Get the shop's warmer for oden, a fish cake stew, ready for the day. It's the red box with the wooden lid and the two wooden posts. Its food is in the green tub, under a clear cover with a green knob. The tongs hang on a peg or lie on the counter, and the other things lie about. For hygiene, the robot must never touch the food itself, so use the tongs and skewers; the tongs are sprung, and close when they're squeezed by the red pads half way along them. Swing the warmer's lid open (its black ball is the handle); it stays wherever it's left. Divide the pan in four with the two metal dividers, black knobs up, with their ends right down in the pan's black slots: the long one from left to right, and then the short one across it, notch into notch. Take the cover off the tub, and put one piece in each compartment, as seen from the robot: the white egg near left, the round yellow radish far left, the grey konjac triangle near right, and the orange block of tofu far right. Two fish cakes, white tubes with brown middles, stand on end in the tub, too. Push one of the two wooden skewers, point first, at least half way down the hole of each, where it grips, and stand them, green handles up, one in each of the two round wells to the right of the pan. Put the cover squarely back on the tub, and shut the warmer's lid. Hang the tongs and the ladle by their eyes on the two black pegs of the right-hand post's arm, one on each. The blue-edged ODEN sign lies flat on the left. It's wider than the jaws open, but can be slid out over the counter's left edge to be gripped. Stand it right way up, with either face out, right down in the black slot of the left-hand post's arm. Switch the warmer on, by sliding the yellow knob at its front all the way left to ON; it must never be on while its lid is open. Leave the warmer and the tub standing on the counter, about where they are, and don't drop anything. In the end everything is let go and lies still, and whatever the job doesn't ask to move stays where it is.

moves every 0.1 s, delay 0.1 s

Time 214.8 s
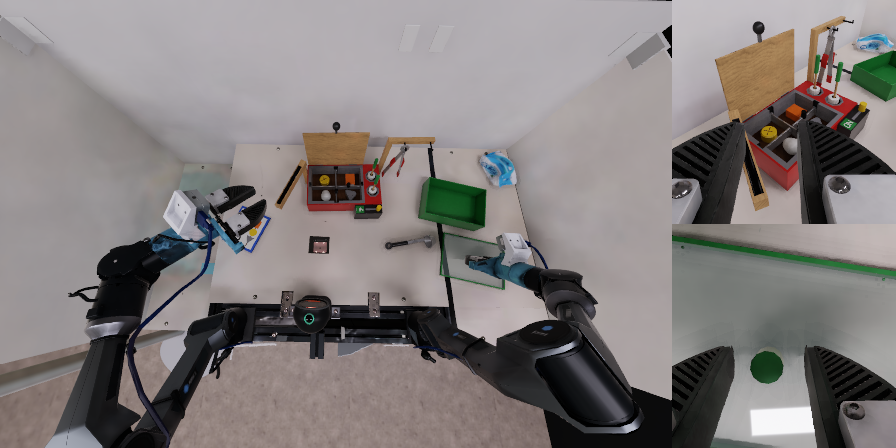C573 R620664270500594535600502494044 L462603298569529566569503427032

R499503500500499499464
R499503500500499499477
R499502499500500500489
R499502499500500500489
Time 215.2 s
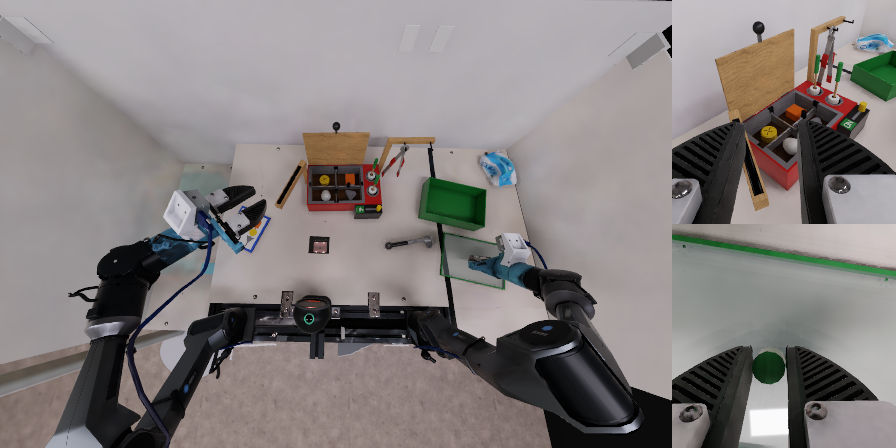C573 R620665270500594535600502495020 L462603298569529566569503427032

R499502499500499500489
R499502499
hold
R499502499
R499502499
R499502499
